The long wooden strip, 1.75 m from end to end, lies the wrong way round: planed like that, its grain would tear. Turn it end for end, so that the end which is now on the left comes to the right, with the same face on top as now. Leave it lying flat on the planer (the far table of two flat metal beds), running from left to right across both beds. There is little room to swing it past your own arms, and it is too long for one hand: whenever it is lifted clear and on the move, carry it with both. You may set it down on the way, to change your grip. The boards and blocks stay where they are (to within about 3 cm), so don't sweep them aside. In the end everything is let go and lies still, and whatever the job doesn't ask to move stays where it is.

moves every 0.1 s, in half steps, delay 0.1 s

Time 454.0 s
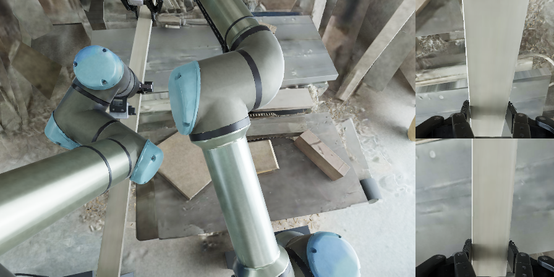C564 R460657440500599517400500500048 L460657362499587550400500499048

R470526485 L485516489500496500490
R468528484499494499490 L484518491
R468526484 L483518489500494500490
R470526485499494501490 L484518491
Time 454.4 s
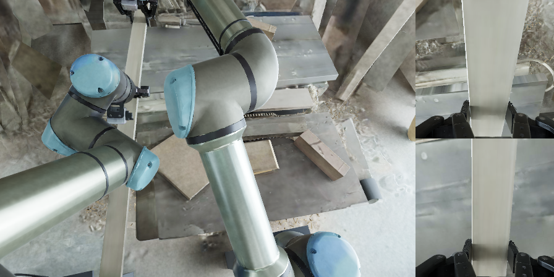C564 R455659438500599517400500497048 L458660361498587550400500497048

R470530483 L484520488500494500490
R471528484497494500490 L485520489
R471530484 L485522489
R473530485 L484522491500496500490
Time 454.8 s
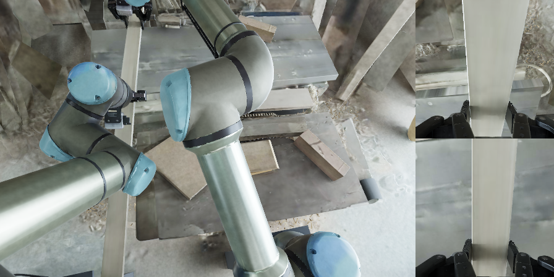C564 R451663436499599517400500495048 L455663359497587550400500494048

R473532485499496499490 L484524491
R471532487 L484524491
R473530488500494500490 L483524492500496500490
R473530485 L484524491
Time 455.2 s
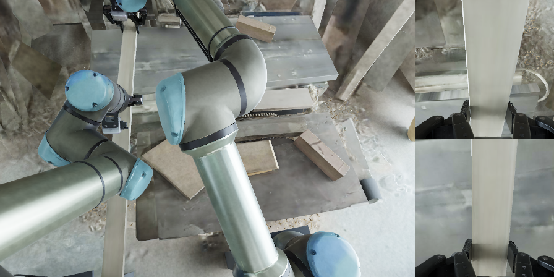C564 R446667434499599517400500493048 L452666357496587550400500492048

R473530485 L484524491
R474530487497496500490 L484522491500496500490
R474534487 L486524492
R476534488 L486526492
